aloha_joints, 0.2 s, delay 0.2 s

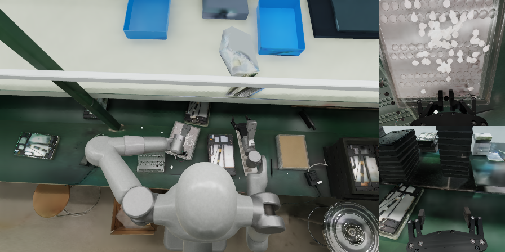R joints -22 8 2 -121 7 25 7, 459 -217 198, 95 15 -29, 16 -99 1, 71. L joints -73 39 111 -112 -143 23 65, 277 118 51, 0 0 -100, -26 -97 0, 11. Camera 61 46 1282, 30 2 -95, 4 -100 -1
[-1.274, 0.676, 1.931, -1.949, -2.499, 0.405, 1.129, 0.15, -0.389, 0.144, 0.043, -2.116, 0.117, 0.445, 0.129, 1.00]

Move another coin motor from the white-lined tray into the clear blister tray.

[-1.280, 0.680, 1.929, -1.958, -2.509, 0.407, 1.134, 0.00, -0.389, 0.144, 0.043, -2.116, 0.117, 0.445, 0.129, 1.00]
